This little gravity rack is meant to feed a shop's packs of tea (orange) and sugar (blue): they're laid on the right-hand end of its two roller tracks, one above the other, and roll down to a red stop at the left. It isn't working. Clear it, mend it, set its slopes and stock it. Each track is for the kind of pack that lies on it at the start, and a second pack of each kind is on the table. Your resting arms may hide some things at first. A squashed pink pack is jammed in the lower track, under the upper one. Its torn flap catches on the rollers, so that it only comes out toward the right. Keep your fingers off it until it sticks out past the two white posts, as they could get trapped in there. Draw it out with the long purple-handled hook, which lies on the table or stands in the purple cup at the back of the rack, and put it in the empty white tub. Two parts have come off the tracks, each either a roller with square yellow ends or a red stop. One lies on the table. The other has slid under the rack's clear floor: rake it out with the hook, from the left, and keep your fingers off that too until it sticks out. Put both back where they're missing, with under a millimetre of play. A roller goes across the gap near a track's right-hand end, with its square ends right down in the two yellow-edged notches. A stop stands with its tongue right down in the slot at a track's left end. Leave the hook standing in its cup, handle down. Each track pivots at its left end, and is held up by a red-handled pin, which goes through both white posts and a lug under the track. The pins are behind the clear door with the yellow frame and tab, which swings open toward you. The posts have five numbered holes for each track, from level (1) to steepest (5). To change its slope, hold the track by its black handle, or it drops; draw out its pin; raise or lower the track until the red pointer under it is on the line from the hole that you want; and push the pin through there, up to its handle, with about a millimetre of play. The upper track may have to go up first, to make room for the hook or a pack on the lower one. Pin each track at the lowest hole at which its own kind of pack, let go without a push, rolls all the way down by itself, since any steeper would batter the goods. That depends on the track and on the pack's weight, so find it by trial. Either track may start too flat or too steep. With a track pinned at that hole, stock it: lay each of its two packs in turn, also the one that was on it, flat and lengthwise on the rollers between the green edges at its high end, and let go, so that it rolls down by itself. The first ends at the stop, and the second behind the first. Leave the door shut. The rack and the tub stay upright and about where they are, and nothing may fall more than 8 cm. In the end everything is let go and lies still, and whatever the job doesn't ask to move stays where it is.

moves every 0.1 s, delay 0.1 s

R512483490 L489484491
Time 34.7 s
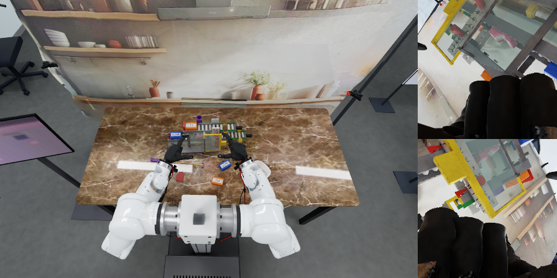C558 R525768406403512522480518404096e584754283 L478772404594525523479492597100e410754285

R525466480 L477468482
R536460479498501499500 L467463479499500501494
R539465480496501498500 L465466480497500502494
R539476486493501498490 L465476487495500503491
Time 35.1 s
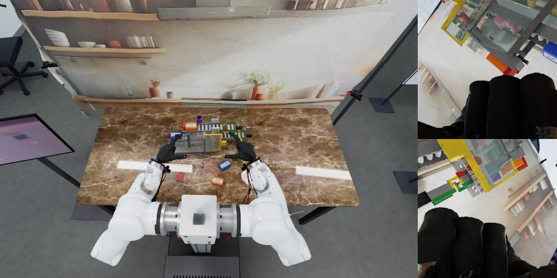C558 R537754398403512522479514403096e591748277 L466759397594525522479495598095e403748279

R537487492491501498490 L467485493494501503493
R536492495491502497500 L467489495493501503500
R523495498495501498500 L479492497496500502500
R523497499493501498491 L478495500495500502491
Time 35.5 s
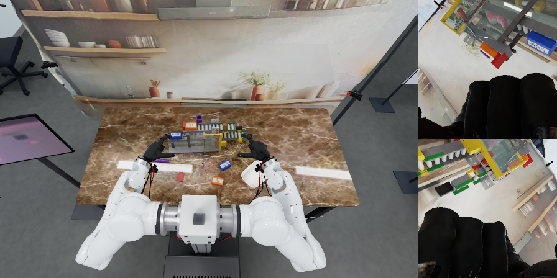C558 R550750395404517522478503403086e599740272 L454753396594530519480502598087e395741276

R531498499489502498491 L471497500491500502491
R538497500489502497500 L463495502491500504500
R524498500494501498500 L477497501494500503500
R525499500493502498491 L476498502494500503491
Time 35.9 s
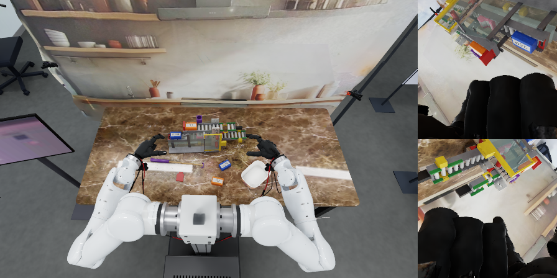C558 R562750394405521521476490403077e604734271 L444752396593535515480512597078e389736277

R531499499489502498491 L470498501491501502491
R538498501489502497500 L462496503491500504500
R524498501493502498500 L476497502495499503500
R525499501493502498492 L477497502494499502491
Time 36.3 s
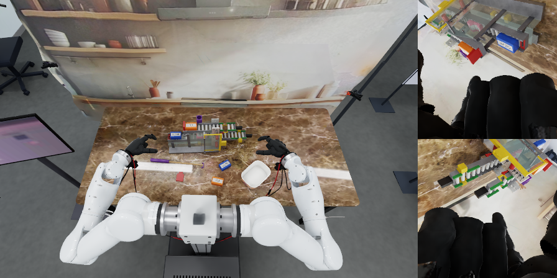C558 R573749393406526521473477406068e608730272 L433750397591539510480522596069e385731279

R531499499490501498491 L471498500491501502491
R536498501489502498500 L465496503492500503500
R524498501493502498500 L476496503495500502500
R520498501495502498492 L481496503495500502491
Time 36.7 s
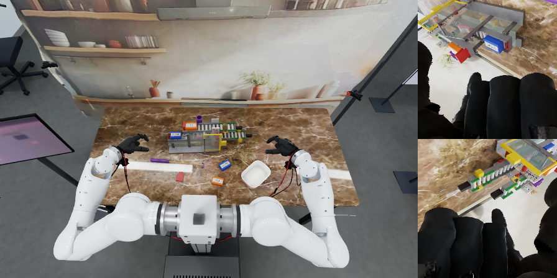C558 R584749393406530518471465411060e612725274 L423750397590542504481532593059e381727282

R519498500494501499492 L482497502495500502491
R519499501494501499500 L481496502496500502500
R515499501496501499500 L485497501496500501500
R512498501497501499500 L488497502
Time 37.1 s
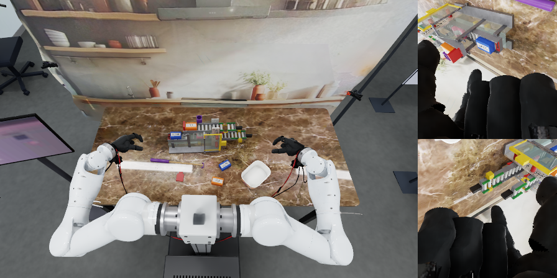C558 R590749392407532517470459414051e614723276 L417749398590545501481537591050e379724284

R509498501497501500500 L490498502498500501500
R508498501498500500500 L492499501
R508499500498500499500 L492498501498500501500
R508498500498501499500 L492498501
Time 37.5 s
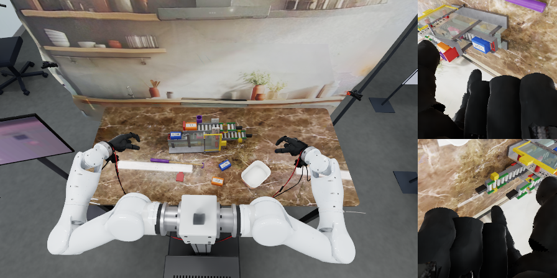C558 R594749392407533516470455416051e615721277 L413749398589546499480540589050e378722286

R508498501497501500500 L492497501498499500500
R505499501 L495498501
R502499501 L498499501
hold
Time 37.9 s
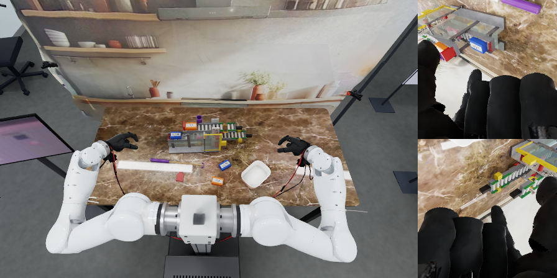C558 R596748392407533516469453418051e616720278 L411748398589546499480542588050e377722286

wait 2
L506506498505507503500
L512512496509513506500
L514516495510514507500
L514516496510514507500
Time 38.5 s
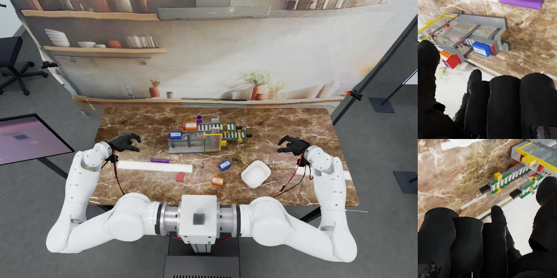C558 R596748392407533516469453418051e616720278 L415752397585553491491530595050e377722287

L514516495510514507500
L514516495510514507500
L515515495510514506500
L515515496510514506500
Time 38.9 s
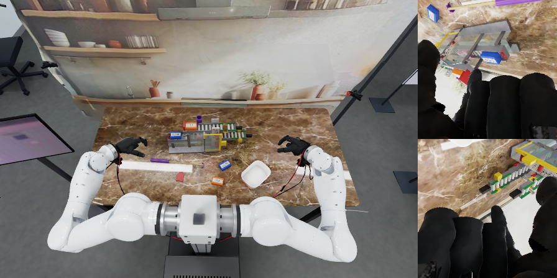C558 R596748392407533516469453418051e616720278 L421759395576562483509515598050e378723289

L515515496510514507500
L515515496510515507500
L515515496510515506500
L515515496511514506500
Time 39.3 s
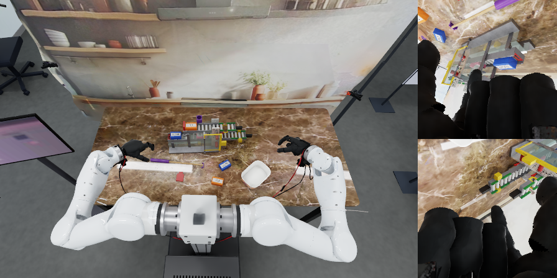C558 R596748392407533516469453418051e616720278 L427765392565573478530502595050e379726291

L516514496511514506500
L516513496510514506500
L515513497510514506505e503505509
L516513497511514505505e501503509
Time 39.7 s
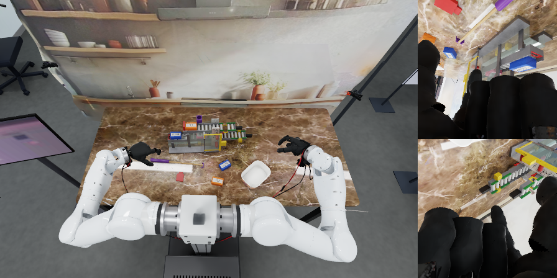C558 R596748392407533516469453418051e616720278 L433772390553582479550490586051e382731294

L515515495510515506500
L516515495510515506500
L517513497510514506500e503505509
L517512497510514505500e497496510
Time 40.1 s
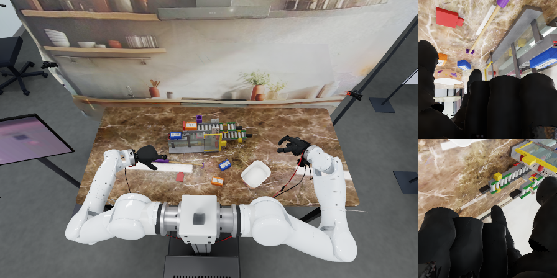C558 R596748392407533516469453418051e616720278 L440778388541590482568483571052e384734297

L514514495510515507500
L515515495510514507500
L517514495510514506500e493490513
L517514495510515506500e490485515
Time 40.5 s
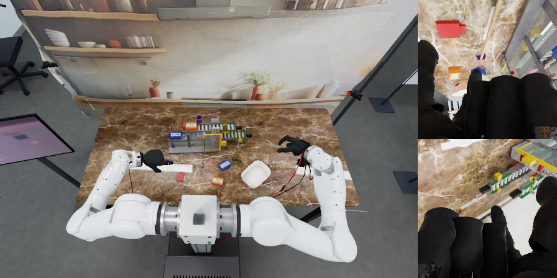C558 R596748392407533516469453418051e616720278 L446784386529595490583480553052e383733301

L514515494510516508500
L515514495510515507500
L516514496510514506500
L517513495510514506500e498494514
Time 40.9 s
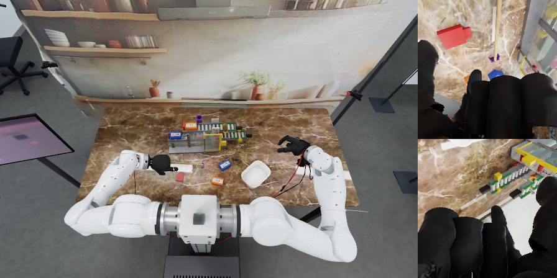C558 R596748392407533516469453418051e616720278 L450790384518598499593483533052e382730306

L517513495511515506500e498494514
L515514494511516507500
L510507497506509504500
L511506498505507503500
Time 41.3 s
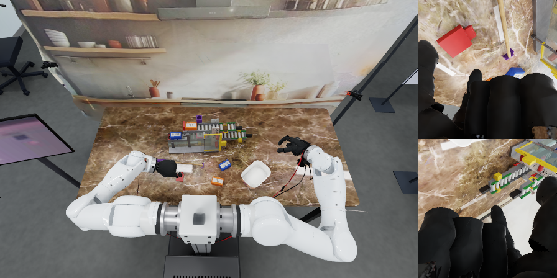C558 R596748392407533516469453418051e616720278 L456796381511599511599488510052e382730311

L510508498507509504500
L512508496506509503500
L507504498503505502500
L507503498502504501500
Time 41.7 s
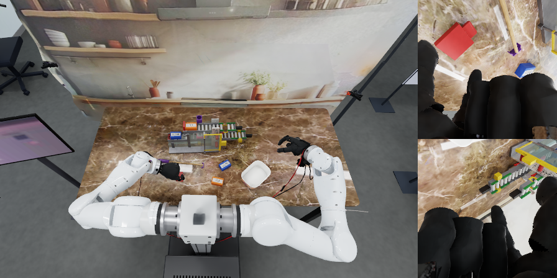C558 R596748392407533516469453418051e616720278 L459800380507598518600493499052e383731313

L506504499504505502500
L507504498504505502500
L507504498503505502500
L507504498503506502500
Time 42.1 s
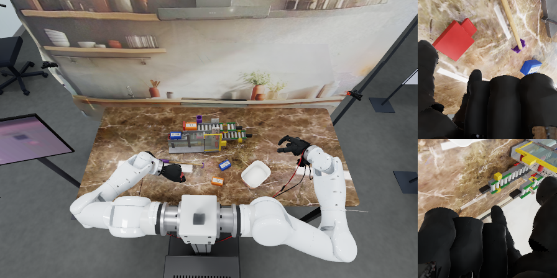C558 R596748392407533516469453418051e616720278 L461802380505597523600496492052e384731314

L507503499504505502500
L504502500502502501500
L502500500
hold
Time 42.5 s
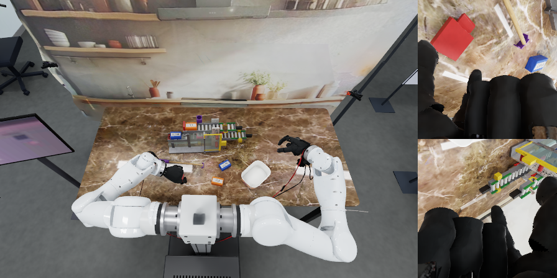C558 R596748392407533516469453418051e616720278 L463803379505597525599498488052e385732315

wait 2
L501507501
L501515503
L500517503
L500514503500499500500
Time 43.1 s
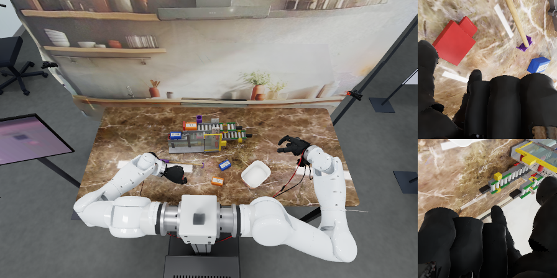C558 R596748392407533516469453418051e616720278 L463807380505597525599498488052e386734315

L500511502
L500506501
L500506501
L501507501500499500500
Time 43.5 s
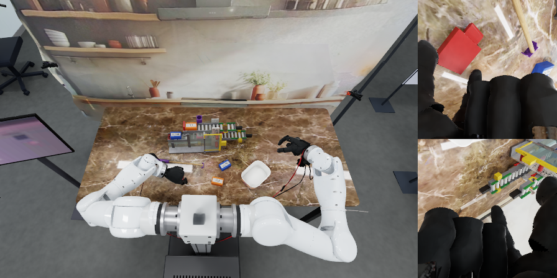C558 R596748392407533516469453418051e616720278 L463810381505597526599498489052e388735316

L501507501
L500508501
L500508501
L500507500500499500495
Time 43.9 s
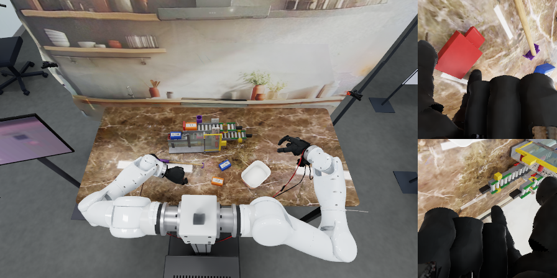C558 R596748392407533516469453418051e616720278 L463811382505597525599497489053e388736316

L499507499501499501495
L499507499501499501491
L498506499501499501491
L498504499500499501491
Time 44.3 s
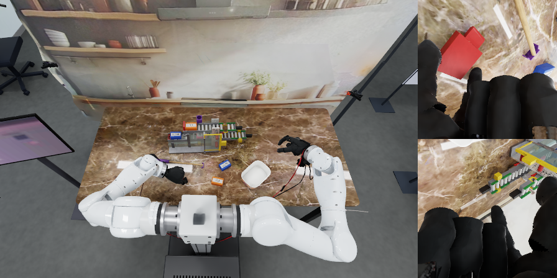C558 R596748392407533516469453418051e616720278 L463812381506597525599497489044e389736316

L498502499500499501491
L498502499500500501491
L498502499500500501495
L498502499500500501495
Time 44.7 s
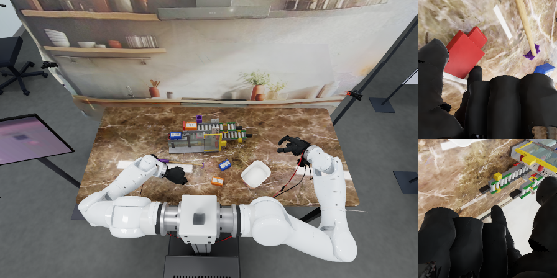C558 R596748392407533516469453418051e616720278 L463812381505597526599497490039e388736316

L498502499500500501495
L498502499500500501505
L498502499
L498502500
L498502500
L498502500
L498502500
L498502500
L498501500
L498501499
L498502500
L498502500
L499501499
L498487500499499500500
L498472500499498499500
L499470504496493493500
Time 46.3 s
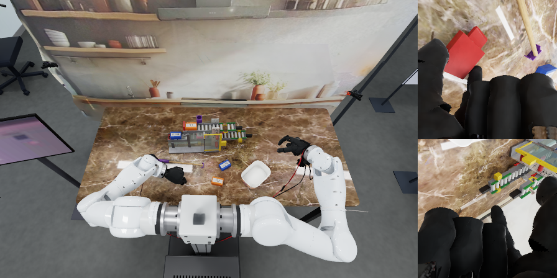C558 R596748392407533516469453418051e616720278 L462808381504597524600498491039e387735315

L498478505493489489500
L495485506491488489500
L493486507491488489500
L493486508491487489500
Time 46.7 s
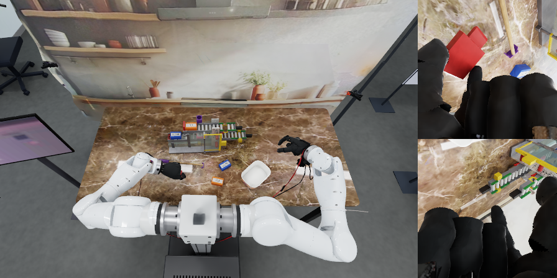C558 R596748392407533516469453418051e616720278 L461801383514598515599485506039e385734313

L493486508491487489500
L492486509491488489500
L491486510491488488500
L491485511491487488500
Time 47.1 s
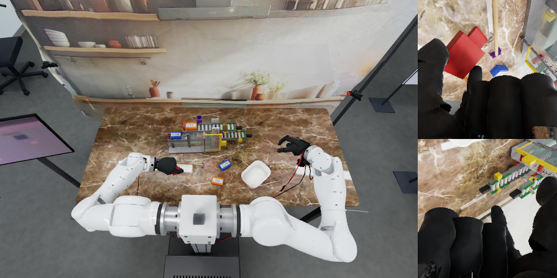C558 R596748392407533516469453418051e616720278 L457795386529596503591471529039e385734310

L491485511491487489500
L491485512491487489500
L490485513491488488500e497497499
L489485514491488488500e496495501
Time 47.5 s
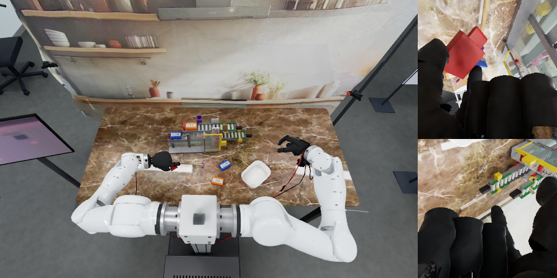C558 R596748392407533516469453418051e616720278 L454789391545589495578464550039e385735308

L487486515492488489500
L488485517492488489500
L487486518491488489500
L488485519491488488500
